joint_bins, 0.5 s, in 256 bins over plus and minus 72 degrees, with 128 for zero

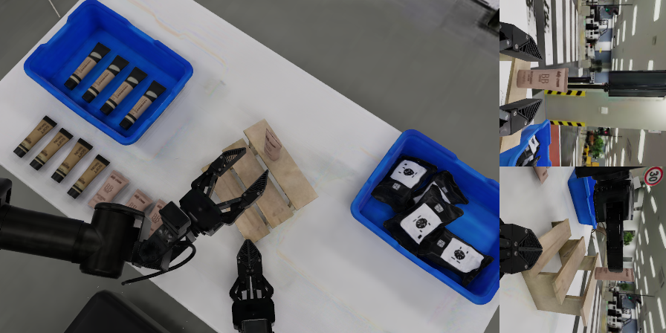R joints 16 -20 16 -98 -9 -9 21, 416 -75 57, 76 63 -19, 64 -77 0, 0. L joints -31 27 -74 -93 33 -14 54, 538 -1 171, 99 -17 0, -17 -99 0, 55. Camera 309 -149 1027, 24 17 -96, 58 -81 0

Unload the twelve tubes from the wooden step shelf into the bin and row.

128 128 128 128 128 128 128 0 125 121 130 141 130 125 121 137
